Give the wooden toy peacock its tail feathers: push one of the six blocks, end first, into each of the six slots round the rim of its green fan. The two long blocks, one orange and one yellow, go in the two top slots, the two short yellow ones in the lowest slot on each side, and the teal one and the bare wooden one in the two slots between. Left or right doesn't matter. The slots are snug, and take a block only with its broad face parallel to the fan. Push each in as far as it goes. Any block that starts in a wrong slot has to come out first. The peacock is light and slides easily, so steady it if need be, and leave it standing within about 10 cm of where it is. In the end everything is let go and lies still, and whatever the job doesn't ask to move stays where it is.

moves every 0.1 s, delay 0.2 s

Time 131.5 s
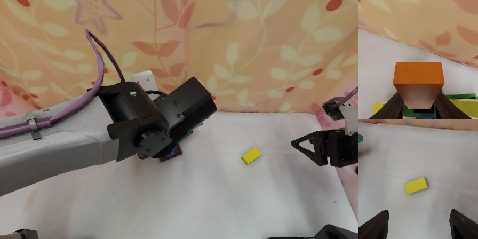C558 R576601293463581546593527526058 L484595311479569569595498531028

R501489502504499499500
R500493501
R500498500
hold
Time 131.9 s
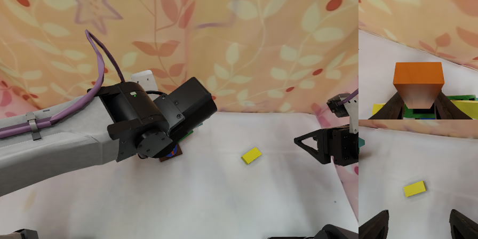C558 R576598294464579550593525528058 L484595311479569569595498532028

hold
hold
hold
L501502496
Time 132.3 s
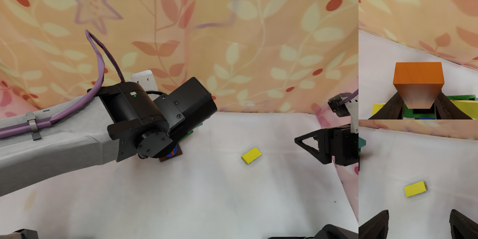C558 R576598293464579550593525528058 L484595311479569569595498531028

L502504493499499500490
L503505492
L501507494
L499509497498498502490
L498510502498498502490
L498510505498498503490
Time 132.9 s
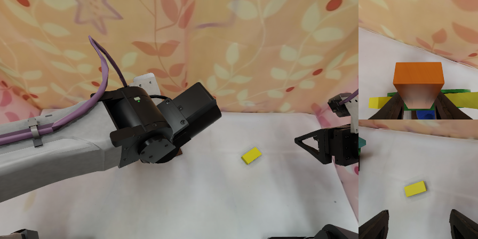C558 R576598293464579549593525528058 L485595309480569569595495532028

L498507505
L499504503
L500501503
L500501503
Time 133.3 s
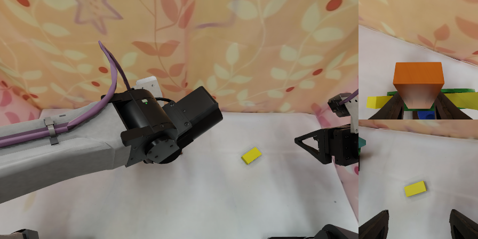C558 R576598293464579549593525528058 L486598309478570568595498532028

L500500503
L500500503
L500500502
hold
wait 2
